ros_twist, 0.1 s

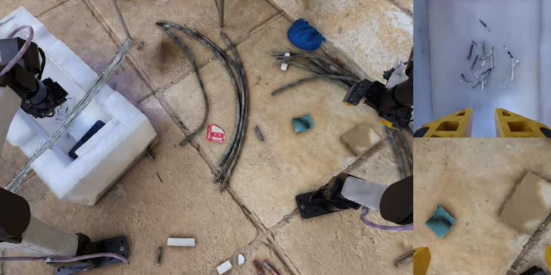R 201 -472 160, 19 -2 -98, -67 -73 -12, 94. L 414 368 171, 32 23 -92, 56 -83 -2, 17. Camera -3 -1 796, 33 -4 -94, -21 -98 -3

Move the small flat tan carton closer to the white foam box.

right_twist: {linear: {x: -0.043, y: -0.040, z: -0.092}, angular: {x: 0.06, y: 0.18, z: -0.37}}
right_gripper: {position: 0.094}
left_twist: {linear: {x: 0.004, y: 0.001, z: 0.006}, angular: {x: 0.02, y: -0.03, z: 0.02}}
left_gripper: {position: 0.016}
